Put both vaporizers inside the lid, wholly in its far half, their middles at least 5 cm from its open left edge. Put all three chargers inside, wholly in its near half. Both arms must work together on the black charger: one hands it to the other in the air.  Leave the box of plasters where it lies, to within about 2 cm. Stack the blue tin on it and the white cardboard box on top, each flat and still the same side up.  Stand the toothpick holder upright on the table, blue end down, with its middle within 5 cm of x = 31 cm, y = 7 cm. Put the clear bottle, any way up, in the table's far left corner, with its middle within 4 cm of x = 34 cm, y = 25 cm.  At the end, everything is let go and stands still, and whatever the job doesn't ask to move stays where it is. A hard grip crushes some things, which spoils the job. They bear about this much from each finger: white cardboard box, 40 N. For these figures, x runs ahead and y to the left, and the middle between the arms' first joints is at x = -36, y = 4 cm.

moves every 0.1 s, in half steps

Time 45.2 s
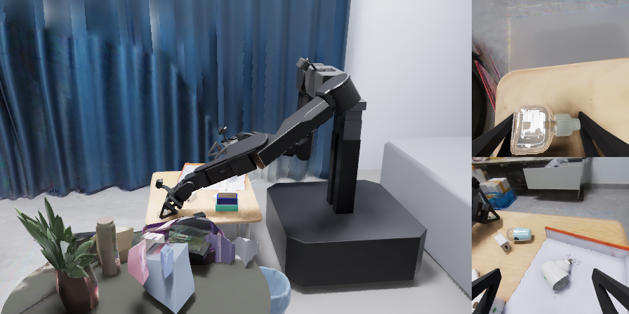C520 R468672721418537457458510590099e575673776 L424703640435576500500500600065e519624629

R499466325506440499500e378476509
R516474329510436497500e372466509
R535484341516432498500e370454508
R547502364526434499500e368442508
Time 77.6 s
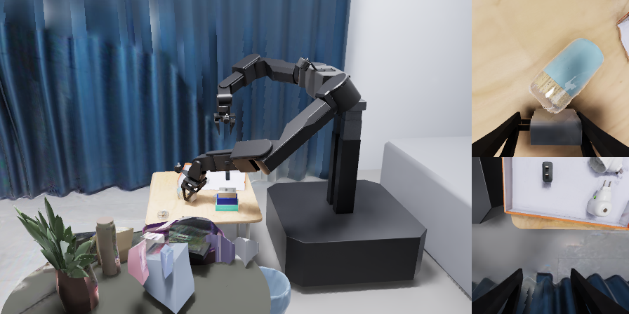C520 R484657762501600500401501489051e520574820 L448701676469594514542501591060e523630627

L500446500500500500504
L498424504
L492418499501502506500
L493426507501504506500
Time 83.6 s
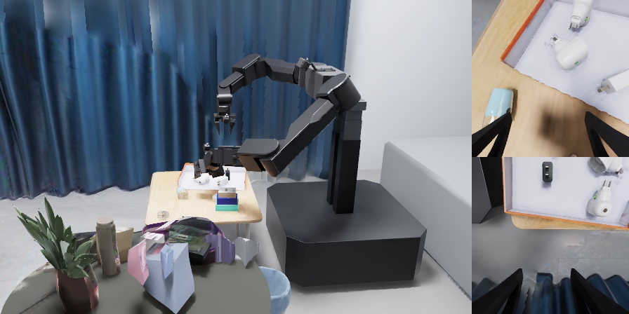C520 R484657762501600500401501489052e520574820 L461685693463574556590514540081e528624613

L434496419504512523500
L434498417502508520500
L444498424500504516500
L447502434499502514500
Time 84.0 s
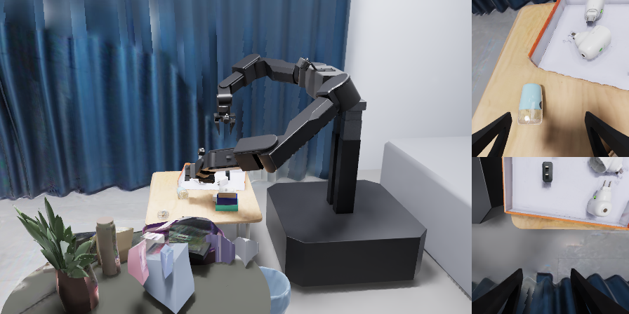C520 R484657762501600500401501489052e520574820 L452685683459566563591525532081e526620612

L453504447499504512500
L458504457499502508500
L468498479
L476500499500500504500
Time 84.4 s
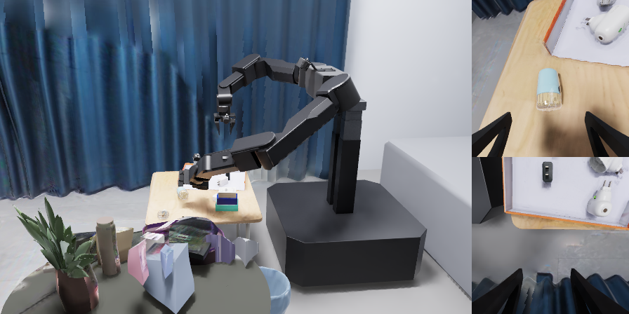C520 R484657762501600500401501489052e520574820 L446688676458565564591529531081e524618613

L481502508
L485504506
L485504504500500504500
L486504502
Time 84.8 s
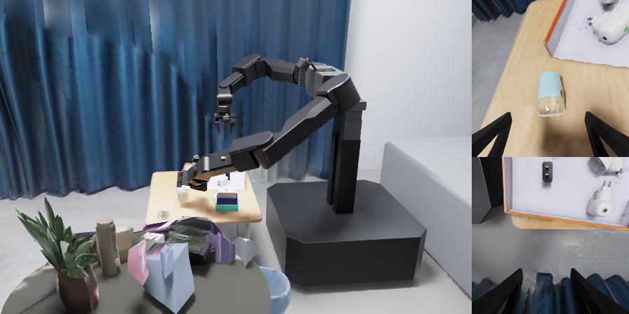C520 R484657762501600500401501489052e520574820 L445689677457564564590530531081e523618617

L487508505
L489508505
L492504503
L494500499
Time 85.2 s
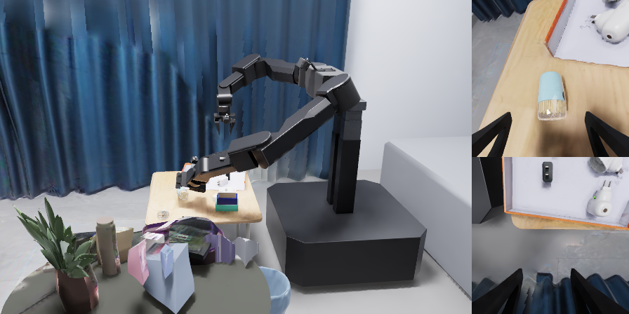C520 R484657762501600500401501489052e520574820 L443691678457563564590530531081e521619619

L496496500
L496496500
L498494502
L496496502
L496494502
L496494502
L496494500
L496496500
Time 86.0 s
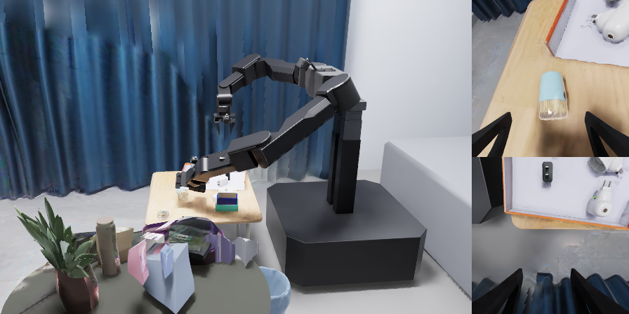C520 R484657762501600500401501489052e520574820 L443691678457564564590531531081e521619619

hold
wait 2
L495508506500500502494
L493518513500496502494
L492528519500496500495
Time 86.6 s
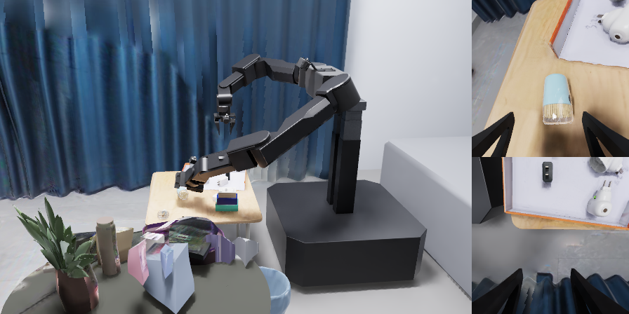C520 R484657762501600500401501489052e520574820 L441691680455563563589533531075e520619622

L498534520
L499536510
L502534502
L504532500
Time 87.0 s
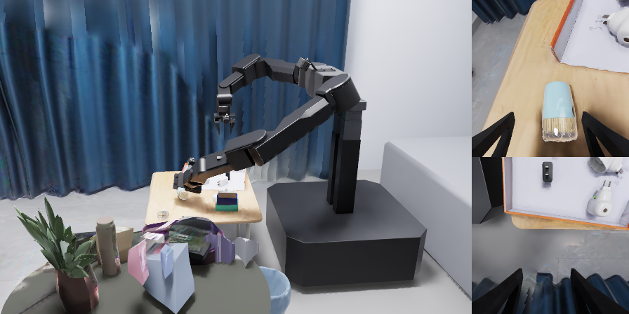C520 R484657762501600500401501489052e520574820 L439694683454562564589533532074e518620628

L504532502
L505532507
L507532507
L508530503
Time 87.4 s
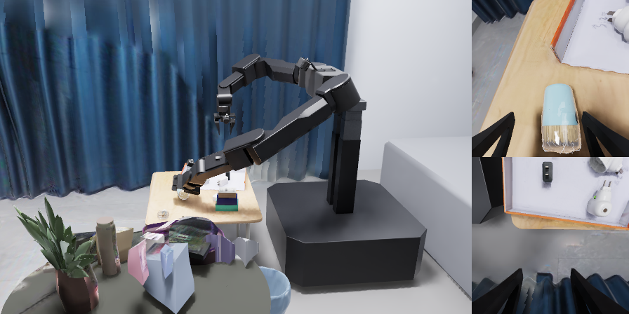C520 R484657762501600500401501489052e520574820 L437696684454562563589533532074e517620632

L510526499
L512522497
L512520497
L514520499
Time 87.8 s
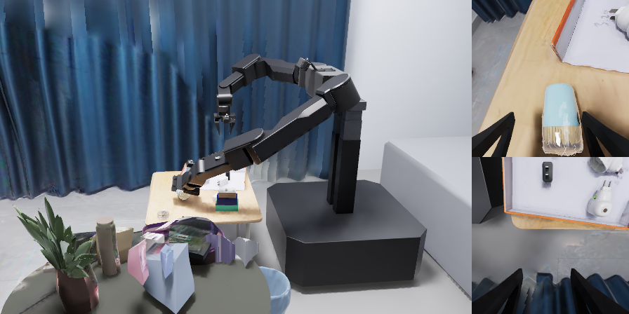C520 R484657762501600500401501489052e520574820 L437697684454562563589533532074e516621633

L514518499
L514518501
L514518501
L510514499
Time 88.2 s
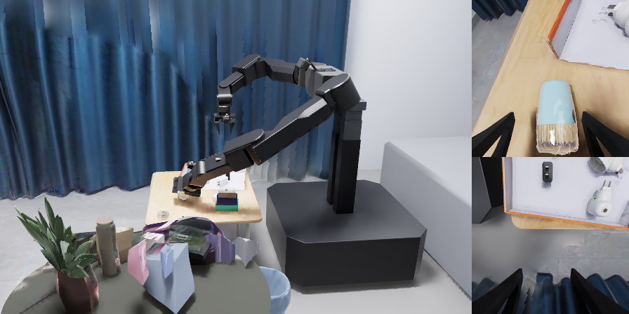C520 R484657762501600500401501489052e520574820 L438699684454563563589532532074e517621633

L506506501
hold
hold
hold
L500500498500500500460
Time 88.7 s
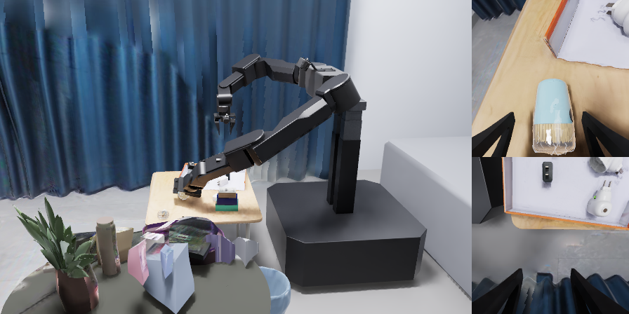C520 R484657762501600500401501489052e520574820 L438699684455563563589532532067e517622633

L500500500500500500460
L500500500500500500460
L500500500500500500461
L500500500500500500461
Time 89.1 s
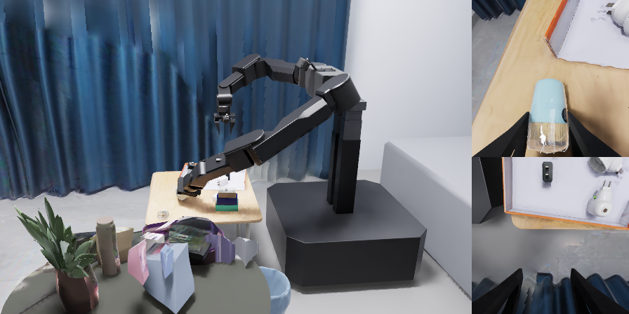C520 R484657762501600500401501489052e520574820 L438699684454563563589532532040e517622633

L500500500500500500461
L500484500491506505490
L500466500485510512490
L498462500480516518490
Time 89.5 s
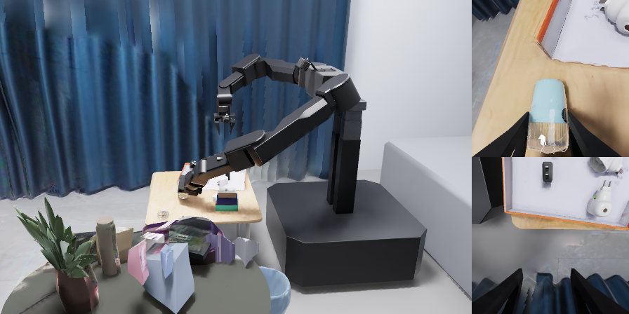C520 R484657762501600500401501489052e520574820 L440699685455566560589538526040e517621631

L494464495475518524490
L486460499473518525490
L488460503475520524490
L486462501473520523490
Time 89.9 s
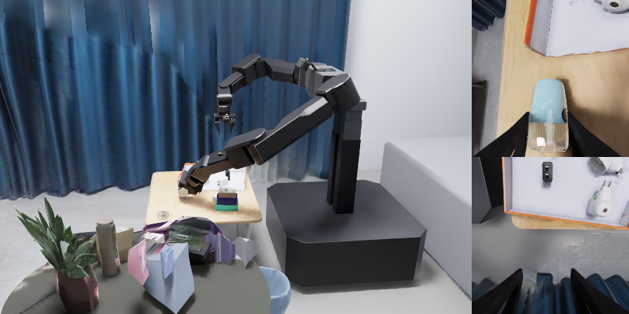C520 R484657762501600500401501489052e520574820 L440697685452570553584554505040e517618628

L484462498473518523490
L482464496474518521490
L485466494474520521490
L481466494472520521490
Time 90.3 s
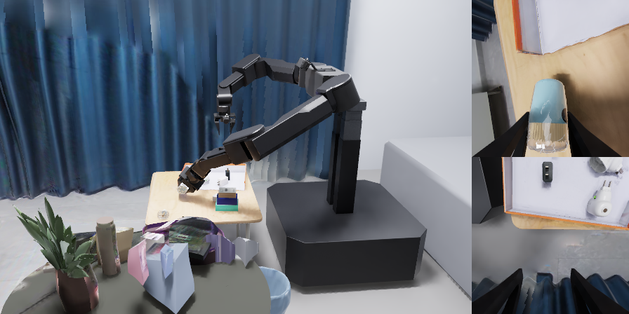C520 R484657762501600500401501489052e520574820 L440695685449573546575563483040e516614628

L482466496472518519490
L480468496472518521490
L482468502474520519490
L482470502472520517490
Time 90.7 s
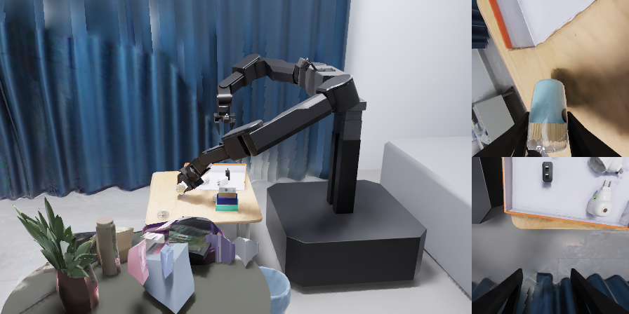C520 R484657762501600500401501489052e520574820 L438693682446576536564565460040e514610629

L480470502470522519490
L479468512472522517490
L480470518472522515490
L480472516470522517490
